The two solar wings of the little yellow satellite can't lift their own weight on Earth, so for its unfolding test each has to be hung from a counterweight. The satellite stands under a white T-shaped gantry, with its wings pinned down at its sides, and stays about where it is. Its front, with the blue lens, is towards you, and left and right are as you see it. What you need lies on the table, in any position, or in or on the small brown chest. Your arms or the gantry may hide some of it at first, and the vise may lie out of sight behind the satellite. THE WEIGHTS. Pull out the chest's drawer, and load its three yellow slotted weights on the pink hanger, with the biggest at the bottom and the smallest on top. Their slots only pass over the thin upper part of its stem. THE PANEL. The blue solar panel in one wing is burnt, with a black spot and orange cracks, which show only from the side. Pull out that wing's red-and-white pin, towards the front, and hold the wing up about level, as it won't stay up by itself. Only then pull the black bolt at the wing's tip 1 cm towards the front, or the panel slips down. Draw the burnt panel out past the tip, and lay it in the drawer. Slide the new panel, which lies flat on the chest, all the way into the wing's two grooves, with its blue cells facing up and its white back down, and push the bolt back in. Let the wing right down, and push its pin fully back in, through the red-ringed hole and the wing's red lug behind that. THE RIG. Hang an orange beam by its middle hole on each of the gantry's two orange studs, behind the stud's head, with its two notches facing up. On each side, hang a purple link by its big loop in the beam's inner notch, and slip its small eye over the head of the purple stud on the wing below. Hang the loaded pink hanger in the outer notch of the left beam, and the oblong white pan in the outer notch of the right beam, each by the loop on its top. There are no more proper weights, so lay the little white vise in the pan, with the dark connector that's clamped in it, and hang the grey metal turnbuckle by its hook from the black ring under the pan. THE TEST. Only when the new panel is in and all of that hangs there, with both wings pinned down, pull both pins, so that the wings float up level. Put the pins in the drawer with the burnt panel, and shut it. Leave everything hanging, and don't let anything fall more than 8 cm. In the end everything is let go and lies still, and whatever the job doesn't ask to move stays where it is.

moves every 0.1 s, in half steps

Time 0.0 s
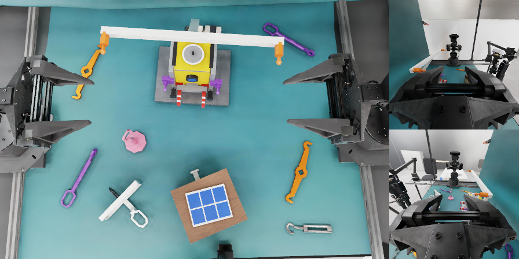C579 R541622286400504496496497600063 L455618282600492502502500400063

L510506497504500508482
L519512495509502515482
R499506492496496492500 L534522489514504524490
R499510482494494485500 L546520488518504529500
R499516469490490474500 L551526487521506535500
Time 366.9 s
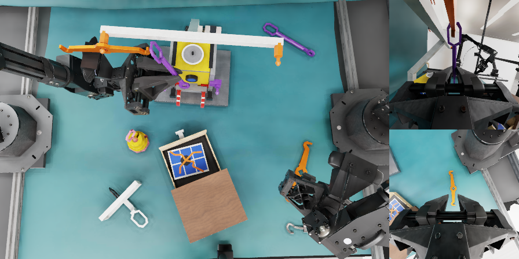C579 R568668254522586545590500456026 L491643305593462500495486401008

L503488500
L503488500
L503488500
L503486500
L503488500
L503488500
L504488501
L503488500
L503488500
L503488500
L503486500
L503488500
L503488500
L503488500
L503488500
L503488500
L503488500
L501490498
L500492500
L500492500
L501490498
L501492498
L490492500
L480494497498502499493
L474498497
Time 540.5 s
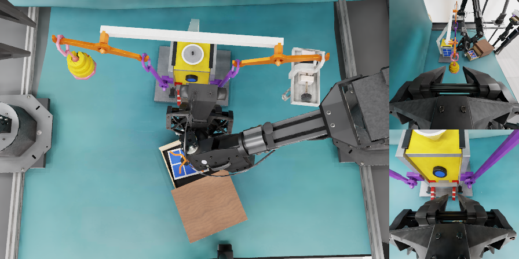C579 R505680304504568573600502493027 L428619311586551496497498400049

R495486506
R496486505
R498488503
R498486503
R498488503
R497488500
R498488503
R498488503
R499488502
R496486502
R496486502
R497488500
R497488500
R496488502500500503473
R496486502500500503473
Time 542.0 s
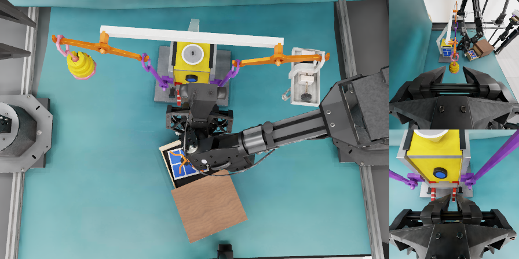C579 R505680304505568573600501492010 L428619311586551496497498400049

R496488502500500503487
R493488502499498504494
R493486502499498504494
R493488502499500504494
R493488502
R492486501
R492486501
R493488502
R492486501
R493488502
R492486501
R492486501
R493486502
R492486501
R493488502
R492486501
R492488501
R492486501
R492486501
R493488502
R492488501
R492486501
R492486504
R492486501
R493488502
R493488502
R492486501
R492486501
R492486501
R493494489500498503494
R491498475500496500494
R492500468
R493498461
R493500454
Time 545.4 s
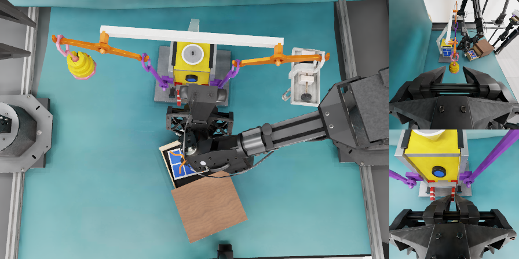C579 R506680302506568573600501491007 L428619311586551496497498400049

R491498450
R492500453
R492498458
R485484458497498508494
R480466461493498512494
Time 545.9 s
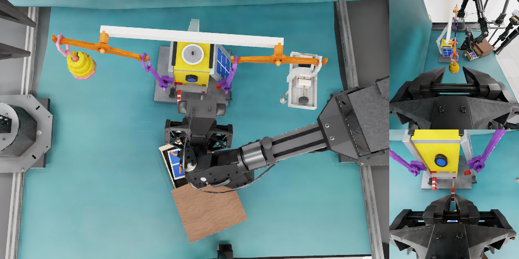C579 R504679295504569573600502492007 L428619311586551496497498400049

R472450468482502516494
R470432474471504520494
R477434461461504517494
R486446453456504514494
R493460438455500508494
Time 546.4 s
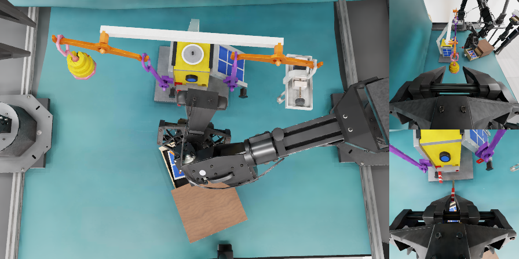C579 R501672288501582557599508488007 L428619311586551496497498400049

R497464433457498506494
R496472451469498506494
R496476456472498503494
R497478459472498503494
R495478458473498504494
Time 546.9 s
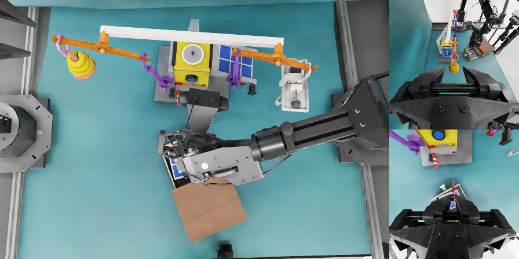C579 R502670278501593536599504486007 L428619311586551496497498400049

R492476471481498505494
R496484476485498503494
R495488481486498502494
R494492482486498502494
R494494482488498503494
